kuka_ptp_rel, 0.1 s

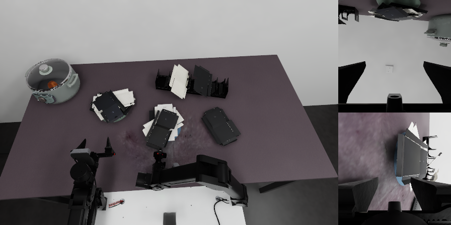R joints 78 120 72 -31 64 175, 214 40 50, 87 -6 -48, 47 -14 87, 59. L joints -2 4 9 -10 -1 -5, 243 319 183, 99 0 -14, -1 100 -9, 106. Camera -97 -3 986, 51 -1 -86, -3 -100 -1

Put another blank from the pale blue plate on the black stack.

R: PTP_REL {A1 -0.02, A2 0.01, A3 -0.05, A4 0.12, A5 -0.01, A6 -0.04}
R: GRIP(58.7)
